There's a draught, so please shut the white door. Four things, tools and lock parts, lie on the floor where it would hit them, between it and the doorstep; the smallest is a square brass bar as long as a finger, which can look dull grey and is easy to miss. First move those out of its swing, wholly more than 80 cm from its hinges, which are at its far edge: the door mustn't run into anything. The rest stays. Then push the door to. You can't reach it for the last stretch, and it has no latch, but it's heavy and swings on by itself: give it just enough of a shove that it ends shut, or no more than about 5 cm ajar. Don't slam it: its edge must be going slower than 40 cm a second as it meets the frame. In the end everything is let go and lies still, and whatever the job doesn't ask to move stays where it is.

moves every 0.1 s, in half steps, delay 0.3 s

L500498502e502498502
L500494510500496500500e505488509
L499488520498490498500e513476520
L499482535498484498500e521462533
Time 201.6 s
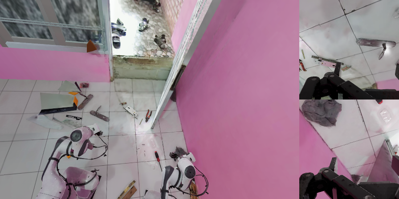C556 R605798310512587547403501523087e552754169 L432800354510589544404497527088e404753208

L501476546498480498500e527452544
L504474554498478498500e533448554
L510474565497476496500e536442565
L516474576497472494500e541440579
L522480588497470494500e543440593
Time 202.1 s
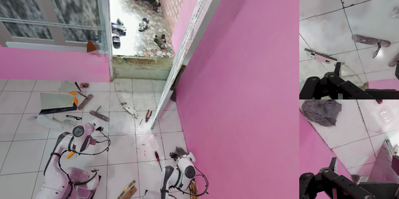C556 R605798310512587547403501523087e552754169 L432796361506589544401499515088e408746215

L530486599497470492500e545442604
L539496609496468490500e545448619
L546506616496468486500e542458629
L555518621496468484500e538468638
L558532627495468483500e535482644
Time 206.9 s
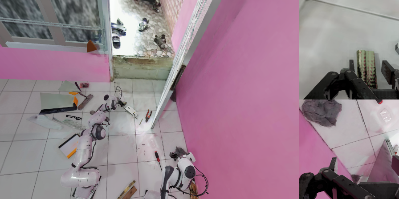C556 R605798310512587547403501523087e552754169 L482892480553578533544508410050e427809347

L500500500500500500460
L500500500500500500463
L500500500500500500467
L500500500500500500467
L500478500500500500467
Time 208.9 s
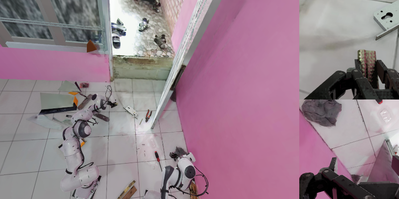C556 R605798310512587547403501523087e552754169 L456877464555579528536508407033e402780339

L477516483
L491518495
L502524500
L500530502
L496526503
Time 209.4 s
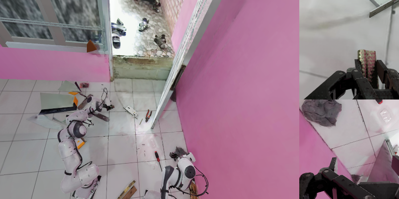C556 R605798310512587547403501523087e552754169 L447883458555579526533508406033e395780337

L496510503
L496508503
L498510502
L498516502
L499514504
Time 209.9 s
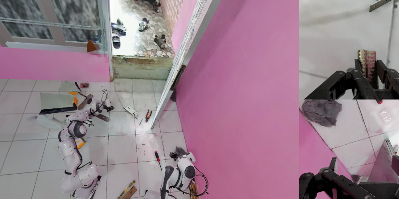C556 R605798310512587547403501523087e552754169 L447889457556579526533508406033e395783338

L499510504
L499508504
L498506502502500500521
L499502504502500500521
L498498502500500500521
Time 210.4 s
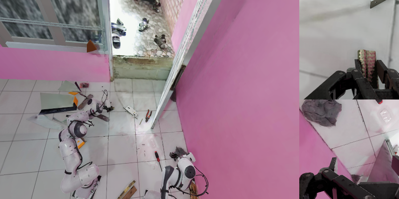C556 R605798310512587547403501523087e552754169 L447892457556579526533508406033e395784339

L500498500500500500515
L498502500498500500505
hold
hold
hold
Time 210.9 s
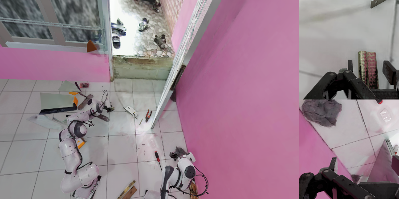C556 R605798310512587547403501523087e552754169 L447892458556578527533509406054e395785339

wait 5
L502476498502506510500
L504452497503514518500
L523432494502520528500
L539436490503522530500
L557452487503522532534
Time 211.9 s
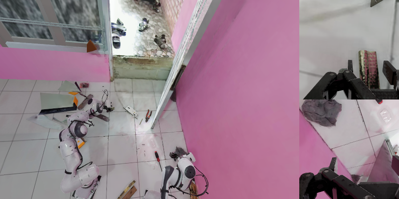C556 R605798310512587547403501523087e552754169 L447890458553581526530511405054e397783339

L565458486503522532534
L563460488503522532531
L561458490503520530522
L555468491502518528513
L551474490504518526500
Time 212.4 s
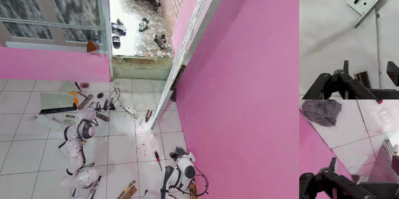C556 R605798310512587547403501523087e552754169 L460875456534592519505519402070e412770337

L553482492504518526500
L553486492502518526500
L557492491502518528500
L560498493504520528500
L560508493504518526500
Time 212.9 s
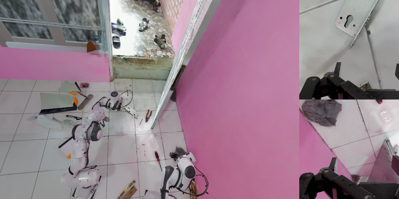C556 R605798310512587547403501523087e552754169 L476868453514597518482520404088e427766336

L558512495502518526500
L554518496502518526500
L556522495504518524500
L556526493503516522500
L552524496503516522500
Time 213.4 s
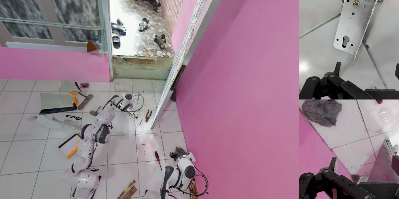C556 R605798310512587547403501523087e552754169 L491868451494598520460516410088e442771336

L530514499502510514500
L526512500502508512500
L520512499500510512500
L534516495500510514500
L530512495502506510500
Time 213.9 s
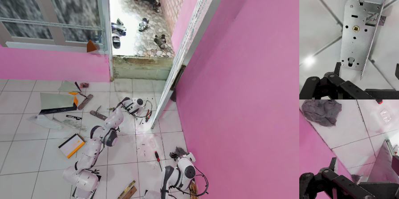C556 R605798310512587547403501523087e552754169 L504874449479595524446510416088e455781336

L512508502501504506500
L503512504501504504500
L508516499
L512514496501504504500
L510510500
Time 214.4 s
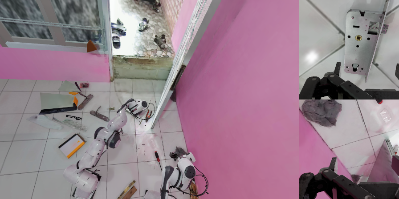C556 R605798310512587547403501523087e552754169 L509876449473592527441506420088e460787335

L506512499499504504500
L508514499
L506508499
hold
hold
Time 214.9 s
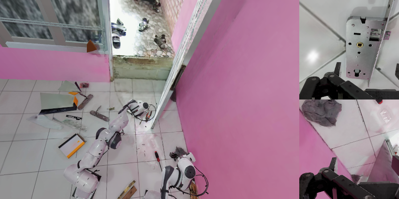C556 R605798310512587547403501523087e552754169 L512880448470591528438504421088e462791335

hold
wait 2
L495514505
L490528512499500496500
L487540518499500494500
L489538520499502492500
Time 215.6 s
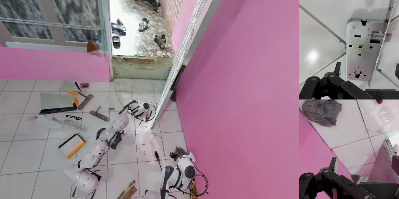C556 R605798310512587547403501523087e552754169 L512881448470591528438504422088e463793335

L494524513
L497518509
L499516506
L497518507
L497514505
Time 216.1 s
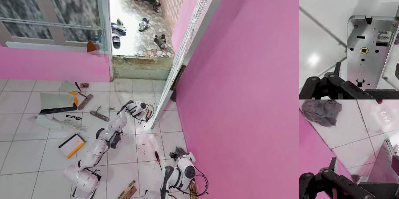C556 R605798310512587547403501523087e552754169 L509889452474593527438505422088e461798337

L497508505
L497508507
L497512509
L499512506
L500508502
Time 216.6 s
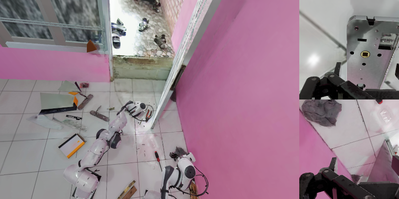C556 R605798310512587547403501523087e552754169 L508892452474593527438505422088e461802337

L502502500500500500460
L502500500500500500460
L500500500500500500460
L500500500500500500460
L500500500500500500460
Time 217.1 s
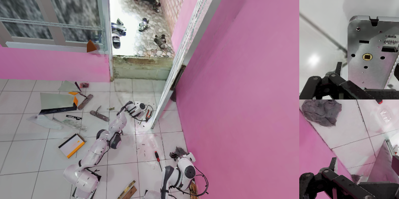C556 R605798310512587547403501523087e552754169 L508894453474593527438505422080e461805337

L500500500500500500460
L500476500500500500460
L500452498
L481420485
L463406469500504502490
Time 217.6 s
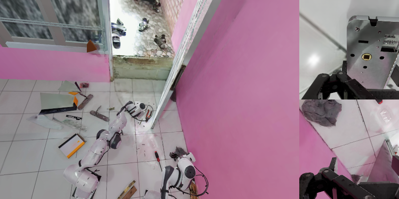C556 R605798310512587547403501523087e552754169 L508894453474593527438505422069e461802337

L451428457500506500490
L450452455502506500490
L454478454500506500490
L455482456502506500490
L455488458502506500490
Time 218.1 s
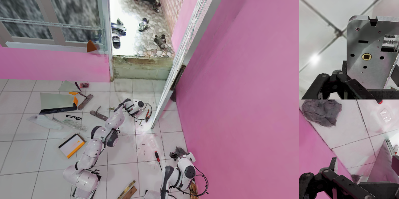C556 R605798310512587547403501523087e552754169 L500877448474593527436505423069e454779335

L453500457502506500490
L455514458502506500490
L457518460502506500490
L458520462502506500490
L459520460502506500490
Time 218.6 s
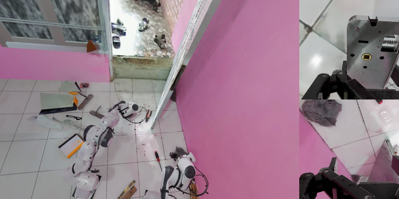C556 R605798310512587547403501523087e552754169 L488876437476593528432505427069e446763329

L460520462502506500490
L462520465502506500490
L479510481
L493516493
L502518498
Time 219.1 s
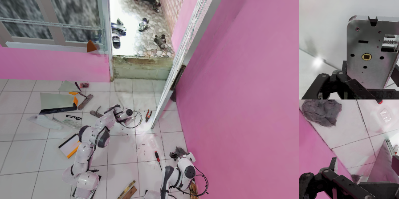C556 R605798310512587547403501523087e552754169 L477884427477593529429505430069e442757326

L500526498
L500520500
L501506504
L503502504
L503506504
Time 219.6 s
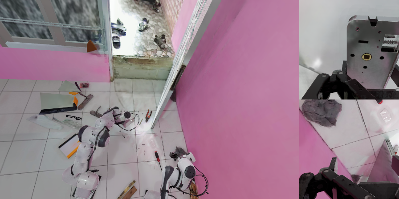C556 R605798310512587547403501523087e552754169 L475890424478593529428505430069e441757327

L503510504
L505510503
L505504503
L503504504
L503500504502502500518
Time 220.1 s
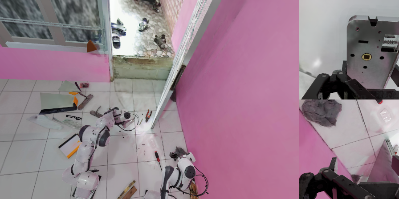C556 R605798310512587547403501523087e552754169 L475893424478593530428505430069e442759328

L503496504502502500518
L502494502502502500518
L502496500500500502513
hold
hold
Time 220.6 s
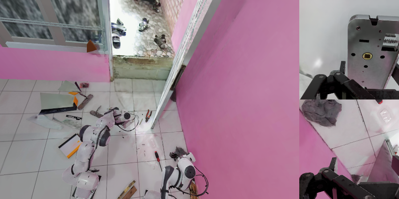C556 R605798310512587547403501523087e552754169 L475894425478593530428506431080e442760329

hold
hold
hold
L502478500498510500500
L504454499496520499500
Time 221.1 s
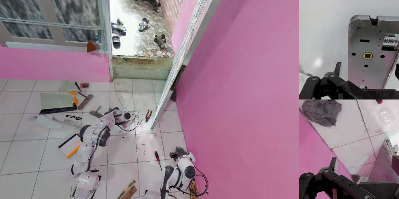C556 R605798310512587547403501523087e552754169 L475894425477593530428505431087e442759328

L524434496494530499500
L541436490492536499500
L567448486490538500472
L573452487490536500472
L570454493492534499475
L567456491492534499485
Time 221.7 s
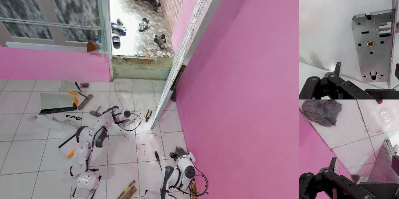C556 R605798310512587547403501523087e552754169 L482881425485594531413503450086e438754325

L561466490492530499495
L555472491492528501500
L556484493494528501500
L562490494492528499500
L562498494492528499500
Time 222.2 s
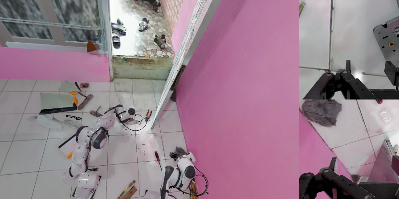C556 R605798310512587547403501523087e552754169 L499870423494596529402500479059e438753324

L562502494492530499500
L562510492494528499500
L562516492494526499500
L560520495494526501500
L560524495494526501500
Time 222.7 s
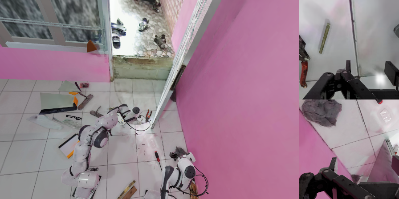C556 R605798310512587547403501523087e552754169 L515869421501597524400500505059e440757327

L534514499496516501500
L528512500496514501500
L528510498496516501500
L538514494496514499500
L526512496498510500500
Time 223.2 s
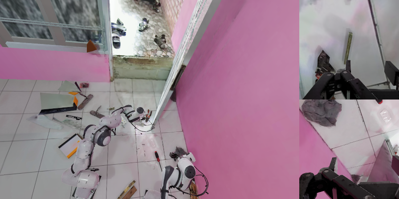C556 R605798310512587547403501523087e552754169 L528874420505598519403500525059e444765332

L514510498498508500500
L512512498498506500500
L514516498
L512514498498504500500
L510508500500506500500
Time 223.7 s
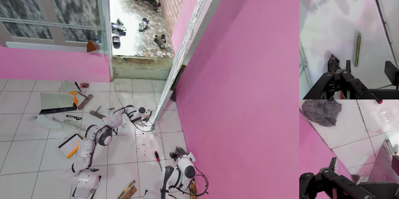C556 R605798310512587547403501523087e552754169 L533876419507598517406501534059e446769333

L510512498
L510512498500504500500
L508508499
L504500501
hold
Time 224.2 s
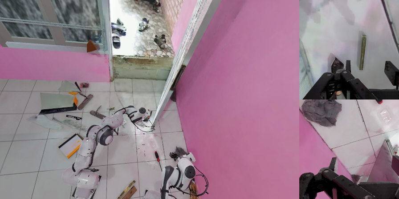C556 R605798310512587547403501523087e552754169 L536880419508598516407501537059e448772335

hold
hold
hold
L501522504500500500476
L502540510500500500476
L504536510500500500479
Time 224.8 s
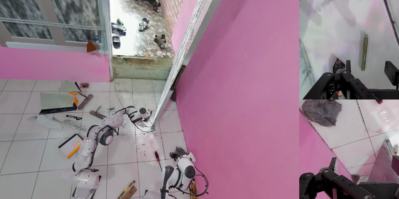C556 R605798310512587547403501523087e552754169 L537880419508598516407501538059e448773335

L505526509500500500489
L503516508
L501526506
L503528506
L503512506
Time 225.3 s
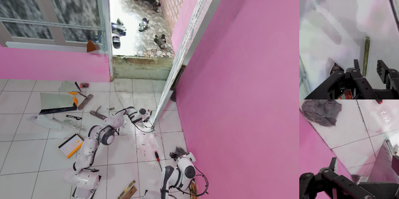C556 R605798310512587547403501523087e552754169 L537887420507599515407501537035e450778336

L503506506
L503510504
L503516504
L503514504
L503510504
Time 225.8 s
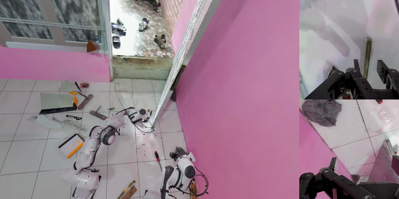C556 R605798310512587547403501523087e552754169 L537891421507599515407501537035e451781337

L500508502
L502506502502500498464
L502502502502500498464
L500500500500500500467
L500502498500500500477
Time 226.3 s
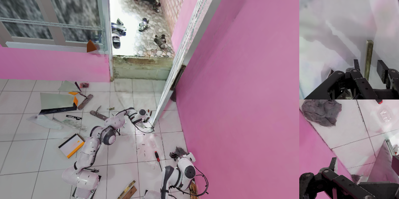C556 R605798310512587547403501523087e552754169 L537894422507599515407501537034e451783338

L500502498500500500487
L502502498500500500492
L500502498500500500492
L500502498500500500492
L500480498
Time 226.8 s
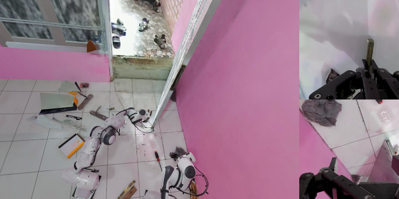C556 R605798310512587547403501523087e552754169 L537894422508598516407501537008e451782338

L500460498
L501428482500494500492
L501412465498486500492
L502428447498482500492
L501450443500480500492
L503476441500480500492
L505482443500480500492
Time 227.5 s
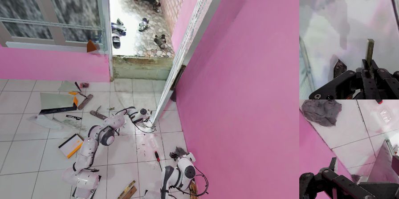C556 R605798310512587547403501523087e552754169 L538881417507598516405501531008e450773334

L504492447500480500492
L504502447500480500492
L504514447502480500492
L506516448502482500492
L506518448502482500492
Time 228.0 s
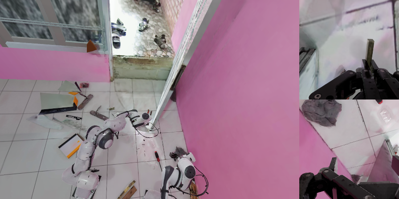C556 R605798310512587547403501523087e552754169 L539876402503599516401501513008e450762327

L502520451500482500492
L503524457502482500492
L504524463502484500492
L503514477502492500492
L501516494
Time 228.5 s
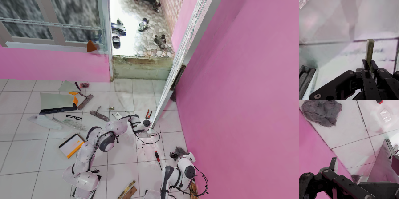C556 R605798310512587547403501523087e552754169 L540882388500599516400501496008e453758323

L499518506
L501526504
L504520501
L505504505
L505502505
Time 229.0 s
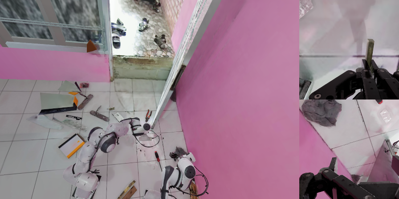C556 R605798310512587547403501523087e552754169 L540888383500599517400501490008e455759323

L503508506
L503514506
L503510508
L503504508
L503504506
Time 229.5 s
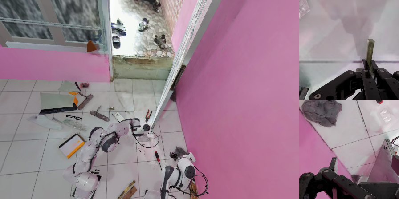C556 R605798310512587547403501523087e552754169 L540892382500599517400501490008e456761323

L505502503502500500532
L505500505502500500532
L503494506502500500531
L501496506500500500522
L501496506500500500513
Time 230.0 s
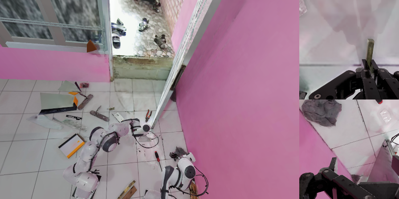C556 R605798310512587547403501523087e552754169 L540894382500599517400501490013e457762324

L501496504
hold
hold
hold
L501478504504504499500
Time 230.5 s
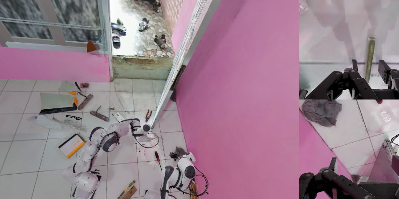C556 R605798310512587547403501523087e552754169 L541894383500599517400502490040e456762324

L501458508508510499500
L502438536514518496500
L501438559515524494500
L502448577517524493528
L503454574515522494528
L510462563514518496525
L509470557512516496516
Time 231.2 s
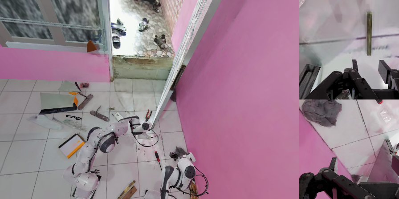C556 R605798310512587547403501523087e552754169 L541881392506596526400504505041e453758322

L513484555512516496506
L517492554511518494500
L519500558512516496500
L521506557512516496500
L527514555512516496500
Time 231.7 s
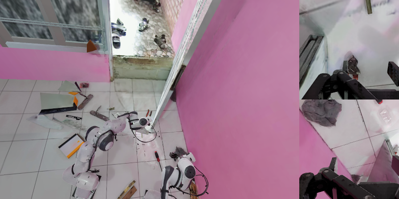C556 R605798310512587547403501523087e552754169 L543873408514592536403507522068e451759325

L526518553511516494500
L515514532508508497500
L515510528508506497500
L516506526508508499500
L519510531508508499500
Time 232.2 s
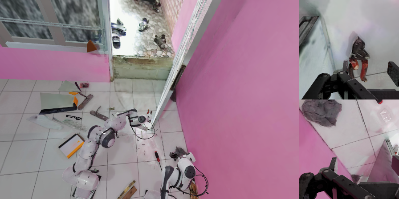C556 R605798310512587547403501523087e552754169 L548875421523588541407507536068e452768331

L512514522504506499500
L508510515504504497500
L507510509
L505516509502504500500
L506514511
